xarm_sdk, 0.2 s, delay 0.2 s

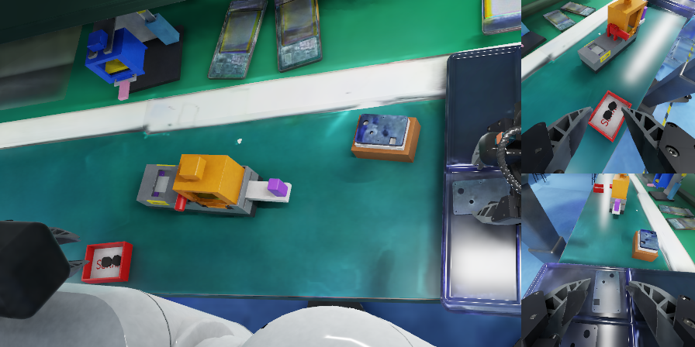R 295 -217 66, -2 71 -71, 100 8 6, 61. L 173 411 80, 38 -45 -81, -77 -64 0, 45. Camera 19 -339 817, 32 48 -82, 17 -88 -45
right.set_servo_cartesian([295.2, -217.1, 65.7, 175.5, -44.7, 97.8])
right.set_gripper_position(653)
left.set_servo_cartesian([173.4, 410.6, 79.8, -179.8, -36.2, -50.2])
left.set_gripper_position(488)

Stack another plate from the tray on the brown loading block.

right.set_servo_cartesian([291.6, -218.0, 47.5, 174.8, -44.7, 98.8])
right.set_gripper_position(603)
left.set_gripper_position(500)
